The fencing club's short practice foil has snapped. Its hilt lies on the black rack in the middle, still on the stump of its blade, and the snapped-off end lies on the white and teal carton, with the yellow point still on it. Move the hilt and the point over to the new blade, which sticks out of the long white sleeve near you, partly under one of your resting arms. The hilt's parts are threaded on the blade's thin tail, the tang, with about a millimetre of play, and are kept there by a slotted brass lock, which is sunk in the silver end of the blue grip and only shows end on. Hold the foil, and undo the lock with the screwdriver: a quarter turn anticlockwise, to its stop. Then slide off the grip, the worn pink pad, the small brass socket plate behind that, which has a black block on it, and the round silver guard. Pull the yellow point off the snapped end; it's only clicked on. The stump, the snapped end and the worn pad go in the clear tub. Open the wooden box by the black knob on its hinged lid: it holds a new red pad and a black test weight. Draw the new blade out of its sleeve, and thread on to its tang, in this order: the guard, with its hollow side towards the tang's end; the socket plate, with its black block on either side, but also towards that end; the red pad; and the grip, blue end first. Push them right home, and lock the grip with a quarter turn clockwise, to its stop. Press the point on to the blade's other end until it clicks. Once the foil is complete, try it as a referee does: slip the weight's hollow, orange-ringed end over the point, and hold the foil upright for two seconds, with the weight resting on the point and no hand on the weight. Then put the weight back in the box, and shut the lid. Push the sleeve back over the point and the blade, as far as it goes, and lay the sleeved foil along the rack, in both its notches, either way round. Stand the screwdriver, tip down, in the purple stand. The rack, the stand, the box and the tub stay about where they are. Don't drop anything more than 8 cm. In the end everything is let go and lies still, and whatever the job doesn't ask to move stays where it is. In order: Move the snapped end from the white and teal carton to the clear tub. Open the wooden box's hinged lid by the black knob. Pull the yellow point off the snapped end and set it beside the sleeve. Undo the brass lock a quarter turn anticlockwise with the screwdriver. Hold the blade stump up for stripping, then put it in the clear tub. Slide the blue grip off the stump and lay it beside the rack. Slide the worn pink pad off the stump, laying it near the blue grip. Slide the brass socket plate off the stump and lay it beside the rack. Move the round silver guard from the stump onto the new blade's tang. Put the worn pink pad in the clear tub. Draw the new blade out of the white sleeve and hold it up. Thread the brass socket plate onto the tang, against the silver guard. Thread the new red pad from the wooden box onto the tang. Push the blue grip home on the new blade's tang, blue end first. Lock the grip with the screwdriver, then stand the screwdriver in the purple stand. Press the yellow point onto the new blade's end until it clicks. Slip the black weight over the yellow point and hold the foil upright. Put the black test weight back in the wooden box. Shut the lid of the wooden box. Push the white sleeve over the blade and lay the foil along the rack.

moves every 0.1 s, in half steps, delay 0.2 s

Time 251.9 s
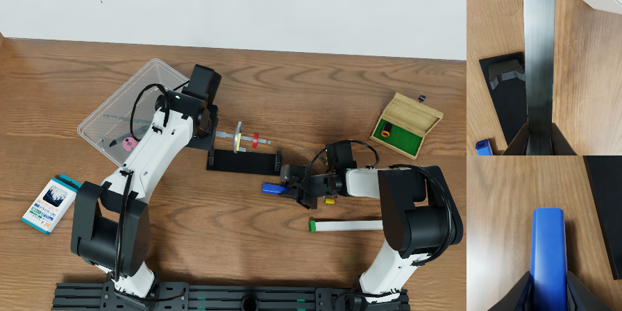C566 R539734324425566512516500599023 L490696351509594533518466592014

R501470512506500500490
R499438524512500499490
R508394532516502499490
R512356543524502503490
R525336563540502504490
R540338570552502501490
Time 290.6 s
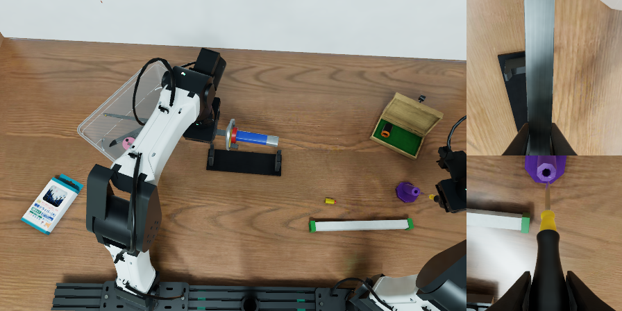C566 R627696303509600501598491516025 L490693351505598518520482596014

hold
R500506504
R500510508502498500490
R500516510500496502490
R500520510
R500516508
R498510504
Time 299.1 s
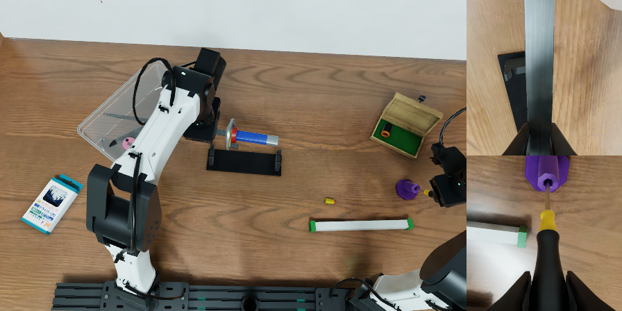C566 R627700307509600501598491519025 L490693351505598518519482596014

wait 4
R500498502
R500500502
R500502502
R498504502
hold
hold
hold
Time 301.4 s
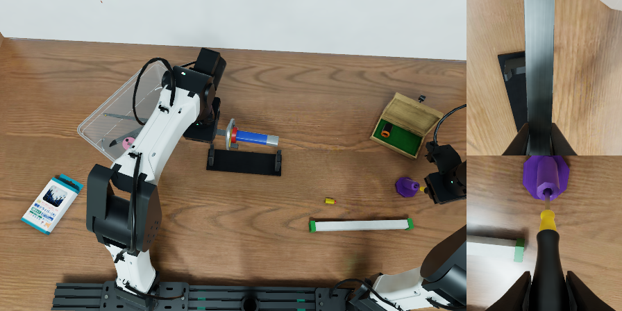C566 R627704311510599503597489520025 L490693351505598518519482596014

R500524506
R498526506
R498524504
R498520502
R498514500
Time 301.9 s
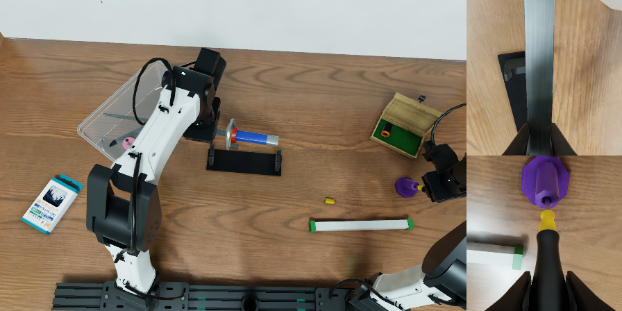C566 R627707312510599503597490520025 L490693351505598518519482596014

R500514500
R500514498
R500510500
R500506498
R500504498
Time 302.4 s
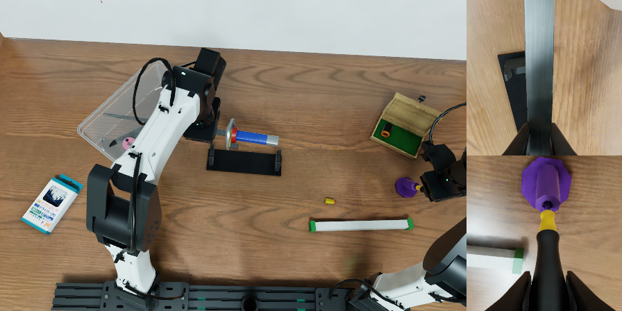C566 R627708313509600502598490520025 L490693351505598518519482596014

hold
hold
hold
hold
R500498500500500500526 L500500500502524504490
R500498500500500500526 L500500500504548510490
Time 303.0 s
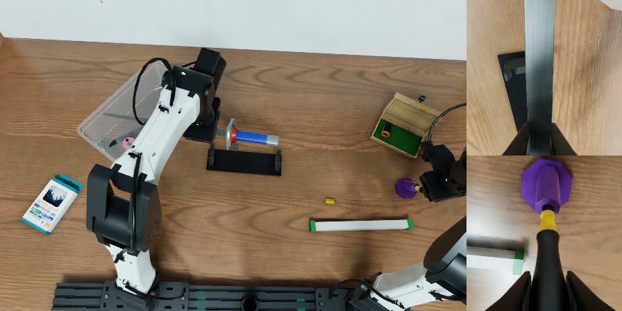C566 R627709313509600501598491520025 L490693351505598518519482596014

R502470510504500498517 L500500500507580516490
R503442522508500494500 L500500500509604522490
R509438528512500491500 L500500498507590518490
R506422536512500491500 L500500498507592518490
R495410530508500496500 L500500498507594520490
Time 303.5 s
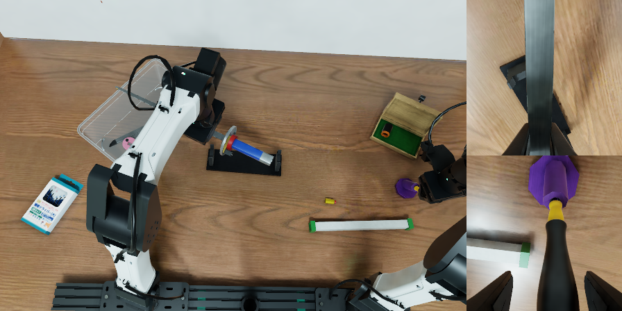C566 R626706313508600500598492520049 L490693351505598519552482584014

R496410536510498496500 L500500498507590518490
R479442527516486501500 L498500500509604522490
R460474510516474509500 L500500500509618524490
R444494503517462517500 L498500498509632528490
R432504499521452521500 L500500498511638527490
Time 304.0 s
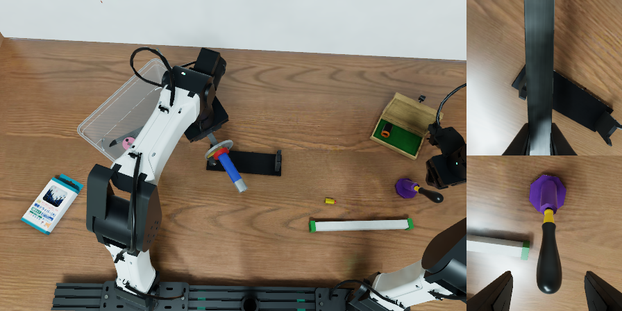C566 R625695317508600502597491523049 L490693350506598520590486542014

R430508503525448521489 L500500500511642529490
R428510508525446521489 L498500498511642529490
R428510508527444521494 L498500498511644529490
R430510507527444523500 L498500498511644529490
R430510507527444523500 L500500498509628526490
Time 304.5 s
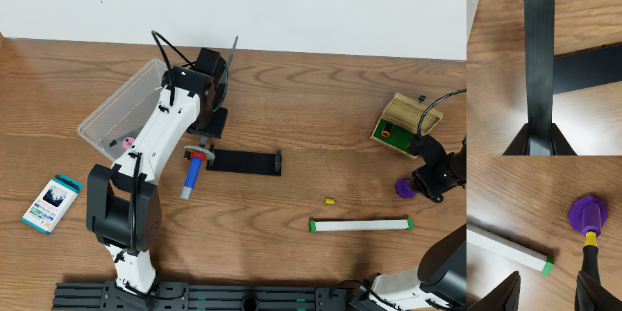C566 R614700315493599509589502546039 L490693350507598520593501463014

R428508510529444523500 L498500498509614524490
R428514508529444525500 L486500499509586520490
R428518506527444527500 L472500497511566515490
R428516506527444527500 L470502499513556515490
R428516508527446525500 L464500500513550515490
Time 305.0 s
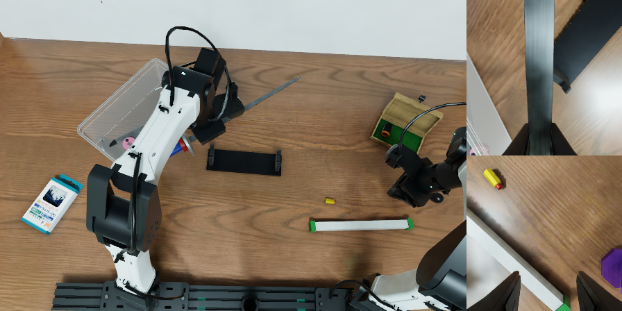C566 R603706315474596513570509571039 L489694351509598520547513413014

R428520508527446527500 L466492500515550513490
R428524504525446527500 L466486502519550513490
R428526504525448529500 L466486502519550513490
R428526504527448529500 L468488500519550515490
R436530505523456525500 L470492499515546513490
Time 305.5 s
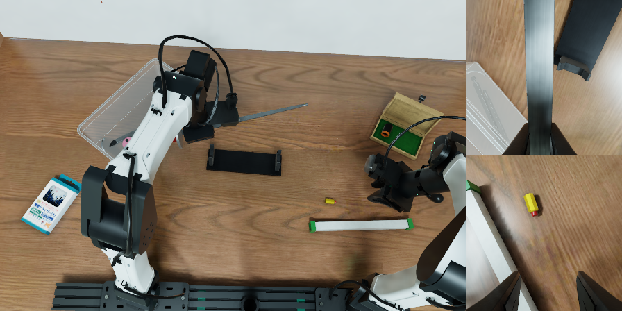C566 R591712315456589512542509590039 L485695353510597524519522404014

R446530505521466519500 L474494497513540513490
R454528504517476515500 L478494497511534511490
R462522502515482513500 L482494495510528509490
R472512501511488511500 L486490493508520506490
R478510503508492510500 L488486497510516505490
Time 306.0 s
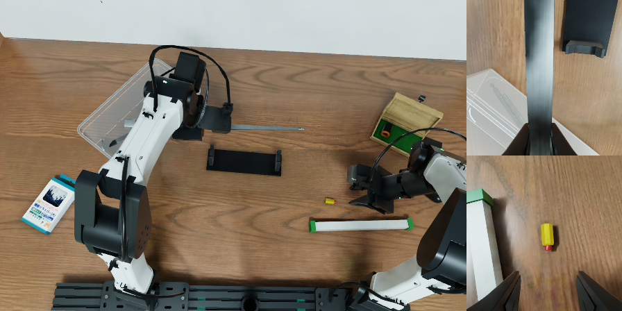C566 R582720315445583509520503598039 L481696355510596528494529404014

R480510505508496508500 L490484498510516503490
R480514503506496508500 L490484498510516503490
R480512501504498508500 L490486498510516503490
R482512501502498508500 L492484498510516503490
R482512501502498508500 L494484498510516503490
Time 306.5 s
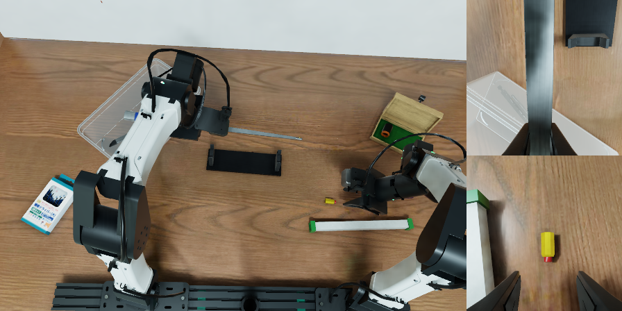C566 R580723315443582509516501599039 L480696356510595530484531406014

R482510501502500508500 L494484496508514502490
R484504501502500508500 L494486494508510502490
R486498501502500508500 L494486492506506500490
R488496503502502508500 L496486492506504500490
R490496502504502508500 L496486492506504500490
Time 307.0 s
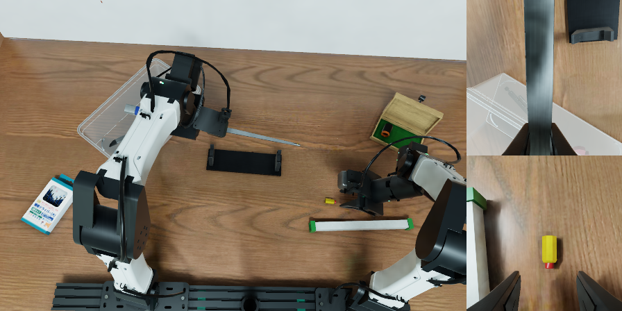C566 R578726315443582508515501599039 L480696357510594531478533408014

R490496502504502506500 L496486492506502498490
R492496502502500506500 L496488494
R494496502 L498492496
R498496502
R500498502 L502504498
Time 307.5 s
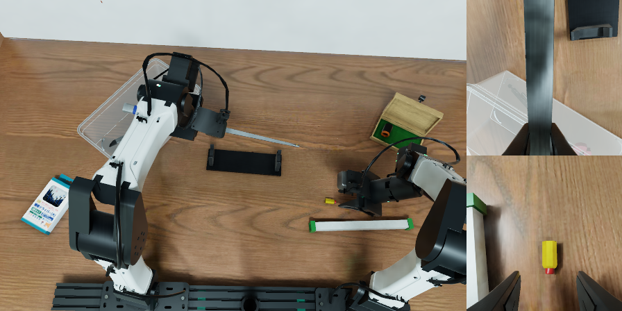C566 R577726315441580509515500599039 L479694357511593534477535409014

hold
hold
hold
hold
hold
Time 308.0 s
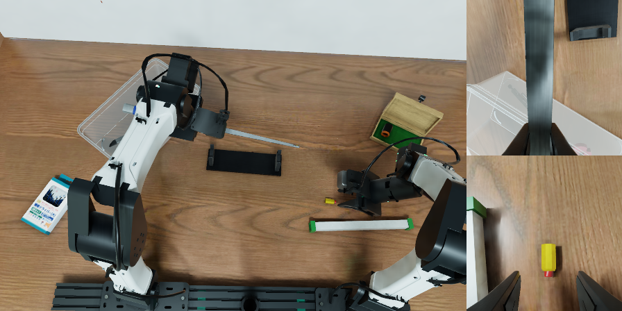C566 R577725316440579509516500599039 L479694356512593534477535409014

hold
R494514502
R488528505
R480540499
R475546489492500502500
R479540489492500502500
R482534491492502502500
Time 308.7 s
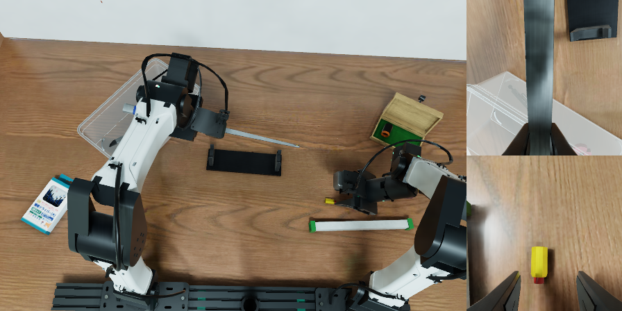C566 R576730318441580511514496599039 L479694356512593534477536409014

R488522491494504502500
R492512490492504502500
R494504490494504502500
R496504492494502502500
R496504492494502502500
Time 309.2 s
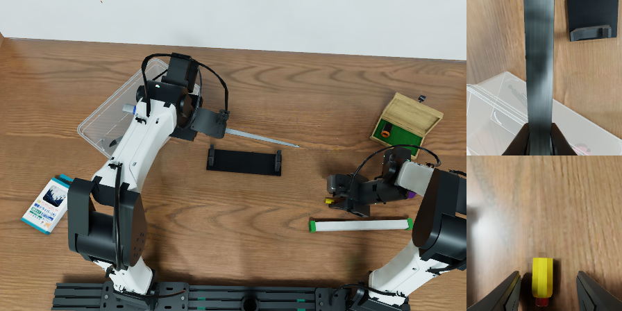C566 R574734317441580510513497599039 L479694356512593534477536409014

R496504494
R498504494496502500461
R498504494496502500461
R500504494498500500485
R500504496498500498488
R502504498498500498488
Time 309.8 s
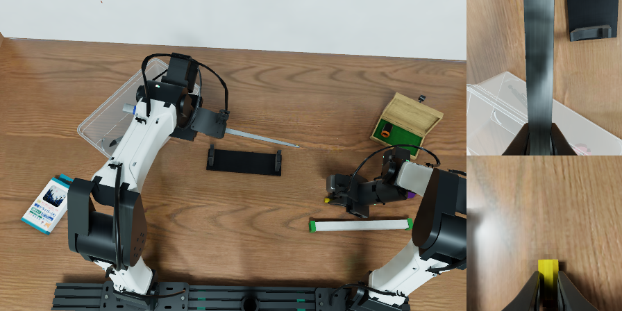C566 R573734317440579510514499599013 L479694356512593534477536409014

R500504496498500500488
R502504496
R502504496
R504472508504500496490
R509442520510500496490
R505398530516500493490
R504358550528502493490
R496340578544506490490
R485344591552510491490
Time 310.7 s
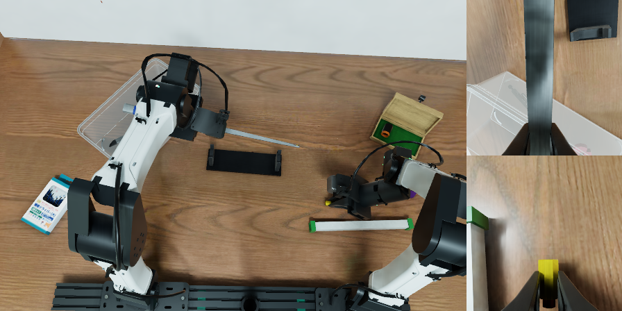C566 R572728314440580506514503599013 L479694356512593534477536409014

R471350592552514493490
R464354588552518497490
R462382572540516500490
R463412552524514503490
R470438540516512501490
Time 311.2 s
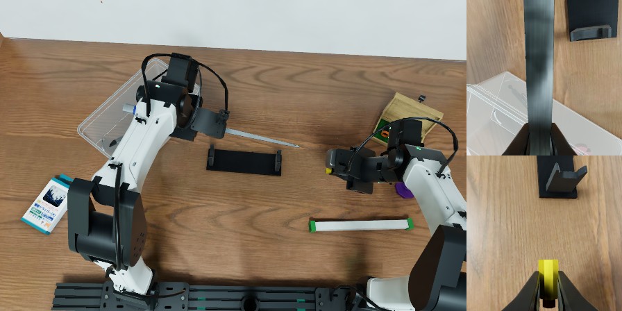C566 R567705329446578531517474595013 L479694356512593534477536409014

R480446535514510499490
R484446531514508499490
R485448529516506499490
R486446531518506499490
R487448529516504499490
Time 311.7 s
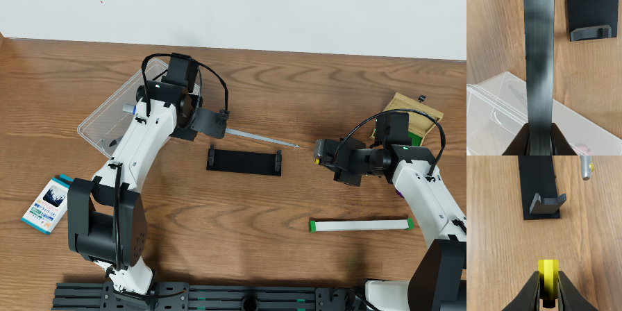C566 R560702333447577535521472594013 L479694356512593534477536409014

R487450527516504499490
R487448527516504499490
R491448526516504499490
R497448524516504501490
R501448526518502501490
